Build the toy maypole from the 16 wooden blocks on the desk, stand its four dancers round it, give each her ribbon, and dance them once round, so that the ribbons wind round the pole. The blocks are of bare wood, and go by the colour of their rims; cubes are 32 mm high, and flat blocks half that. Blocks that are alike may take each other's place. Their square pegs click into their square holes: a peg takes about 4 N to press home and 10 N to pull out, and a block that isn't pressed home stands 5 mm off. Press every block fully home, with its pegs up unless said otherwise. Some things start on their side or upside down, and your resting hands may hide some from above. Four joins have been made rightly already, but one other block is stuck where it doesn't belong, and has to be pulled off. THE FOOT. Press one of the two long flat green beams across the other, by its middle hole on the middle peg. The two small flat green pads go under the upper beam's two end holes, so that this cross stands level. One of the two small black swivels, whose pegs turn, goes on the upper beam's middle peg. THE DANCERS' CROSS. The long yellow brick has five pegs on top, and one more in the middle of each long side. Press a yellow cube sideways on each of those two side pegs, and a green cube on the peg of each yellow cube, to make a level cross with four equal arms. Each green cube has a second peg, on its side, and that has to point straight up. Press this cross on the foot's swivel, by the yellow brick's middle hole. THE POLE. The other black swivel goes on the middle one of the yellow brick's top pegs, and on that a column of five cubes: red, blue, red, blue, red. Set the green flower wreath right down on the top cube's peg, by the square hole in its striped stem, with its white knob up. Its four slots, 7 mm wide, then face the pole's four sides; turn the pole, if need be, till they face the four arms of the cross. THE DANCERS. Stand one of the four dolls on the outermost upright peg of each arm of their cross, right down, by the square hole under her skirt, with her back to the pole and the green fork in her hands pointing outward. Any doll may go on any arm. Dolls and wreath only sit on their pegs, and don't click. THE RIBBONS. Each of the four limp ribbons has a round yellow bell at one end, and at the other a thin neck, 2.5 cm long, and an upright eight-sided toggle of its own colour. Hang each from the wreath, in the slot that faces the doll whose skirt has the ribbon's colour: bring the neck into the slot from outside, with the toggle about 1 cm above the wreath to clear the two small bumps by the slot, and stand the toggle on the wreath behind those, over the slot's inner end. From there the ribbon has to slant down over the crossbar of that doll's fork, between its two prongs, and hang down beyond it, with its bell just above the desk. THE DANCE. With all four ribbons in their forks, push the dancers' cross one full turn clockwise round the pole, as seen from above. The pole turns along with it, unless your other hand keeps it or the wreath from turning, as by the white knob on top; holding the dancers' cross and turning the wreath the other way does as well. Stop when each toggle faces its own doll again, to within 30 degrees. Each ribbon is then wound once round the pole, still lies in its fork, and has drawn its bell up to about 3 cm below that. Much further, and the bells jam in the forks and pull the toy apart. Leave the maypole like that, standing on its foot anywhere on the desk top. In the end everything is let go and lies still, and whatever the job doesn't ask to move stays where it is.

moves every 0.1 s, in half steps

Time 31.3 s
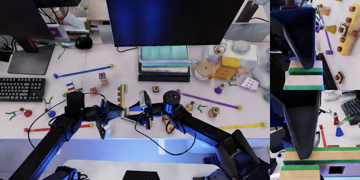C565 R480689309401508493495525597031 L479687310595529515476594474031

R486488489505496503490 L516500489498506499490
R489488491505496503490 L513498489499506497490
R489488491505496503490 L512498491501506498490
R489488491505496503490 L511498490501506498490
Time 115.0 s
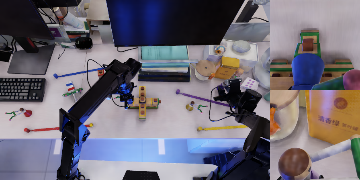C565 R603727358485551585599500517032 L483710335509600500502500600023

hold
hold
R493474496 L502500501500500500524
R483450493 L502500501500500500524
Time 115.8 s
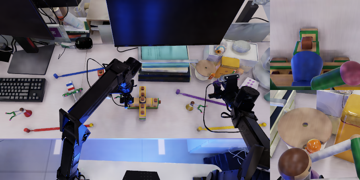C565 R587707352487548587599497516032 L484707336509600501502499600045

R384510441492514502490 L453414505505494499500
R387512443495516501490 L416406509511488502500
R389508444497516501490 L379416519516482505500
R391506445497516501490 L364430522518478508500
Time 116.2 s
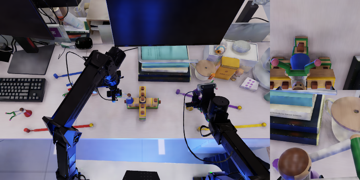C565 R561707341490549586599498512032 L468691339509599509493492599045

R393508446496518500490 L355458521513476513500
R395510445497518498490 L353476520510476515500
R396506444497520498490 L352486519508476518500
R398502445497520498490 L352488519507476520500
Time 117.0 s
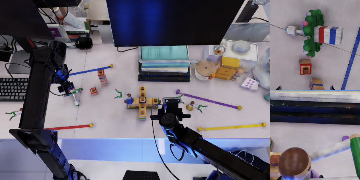C565 R527706325498551586600499503032 L411688344484598513462482591045

R513504501500508496490 L352524483491476520500
R512504503500506493490 L353530478486476520500
R511504502500506493490 L357540474483478518500
R511504502501506494490 L358544470481478517500
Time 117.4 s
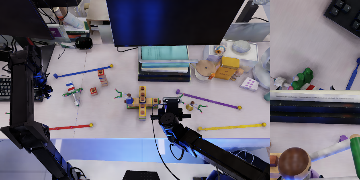C565 R528706326500551586600498501032 L384695340473596500448485584045

R509502501 L362550467479478516500
R504502500 L367558466477480515500
L380574464473484510505
L389586460471486506505
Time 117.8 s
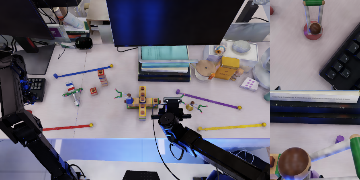C565 R528706326502551586600497499032 L360709333470593481438495578048

L422566468476490505500
L451538481485494505500
L476508493494500506500
L490498497
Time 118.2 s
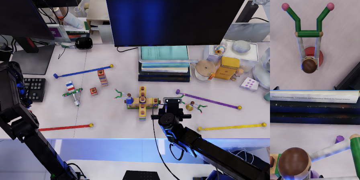C565 R528706326502550586600497499032 L352717330470591473435501576049

L495496497
L495496497
L495496497
L496496495
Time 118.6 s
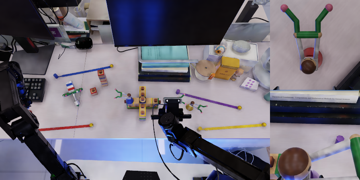C565 R528706326502550586600497499032 L351717329469591472435501576049

L497498498
hold
hold
hold
R483502513 L495514497
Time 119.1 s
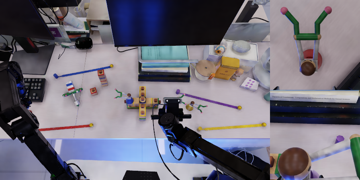C565 R528707326503551586600496499032 L351717329468591472435501576049

R466502526 L491530492
R437502544501502503490 L480554486
R420502557 L472566484
R444512539 L477550489
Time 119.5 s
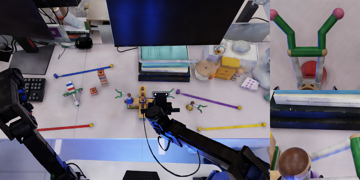C565 R516709334503551586600496499032 L348727326469590471435502576049

R477518519 L484530495
R496510507 L491514499
R498500503 L496506500
R501496503 L497502498
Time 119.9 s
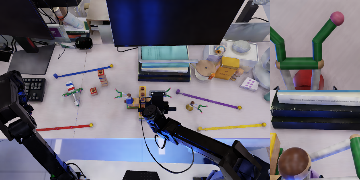C565 R515711335503551586600497499032 L347729326468591472435501576049

hold
hold
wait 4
R501508498 L501502498500498500460
R502518497 L501502498500498500460
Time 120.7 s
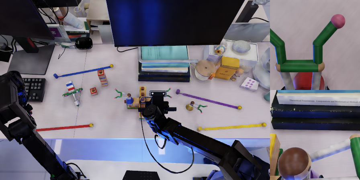C565 R515712336503550586600497498032 L347730326468591472435501576029

R502524497 L500500500500500500474
R500524500497500501490 L500500500500500500488
R501516498 L500500500500500500488
R501508498 L500500500500500500488
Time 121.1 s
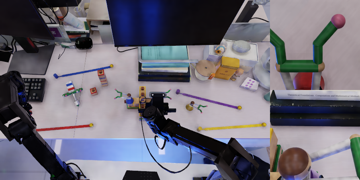C565 R515714335503551586600497498032 L347730326468591472435501576023

R499506497 L500482500
R498504499 L500462500
R500504500 L501456498
R501506498 L503460499
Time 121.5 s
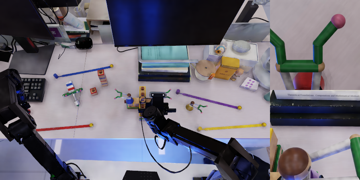C565 R515714335503551586600498498032 L346725326469591471435502576023

R499504497 L503472499
R498504499 L500482500
L500488500
L500490500
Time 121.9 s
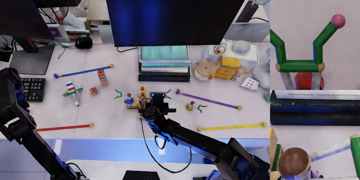C565 R515715335503551586600498498032 L347724325469591471435502576023

L501490503
L501490503
L500490500
L500494500
hold
